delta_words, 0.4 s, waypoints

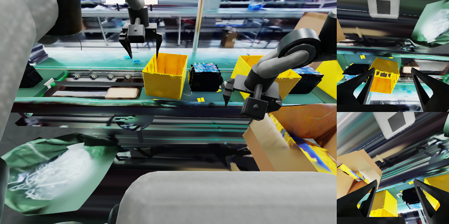R 230 280 289, 5 99 10, -90 0 43, 89. L -88 190 472, 0 100 0, -100 0 -4, 89. Base. Camera 537, 0 72 70, 100 0 0

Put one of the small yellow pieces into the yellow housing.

R right 0 tipaway 0 L right 0 close 1 B521501500
